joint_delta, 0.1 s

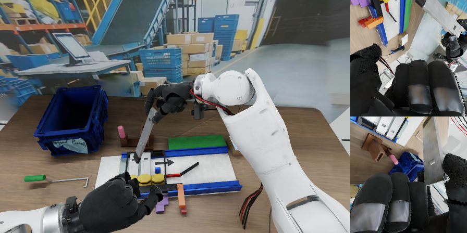R joints -54 -79 67 -86 -27 -6 58, 470 44 294, -52 74 -43, -86 -42 30, 33, tips -17 -119 192, -14 -169 192, -19 -128 102, 4 -122 105, 16 -120 95. L joints 58 -3 -8 -142 91 15 13, 265 64 251, 45 -36 -82, 37 -76 54, 48, tips -28 105 196, -28 168 200, -21 118 118, -1 113 120, 10 115 110. Camera 85 -14 684, 70 -1 -71, -2 -100 -1

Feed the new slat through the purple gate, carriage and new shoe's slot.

R435525564496658452570486t499500500i499499500r500500500 L475522477550582458638503m500500500r500500500
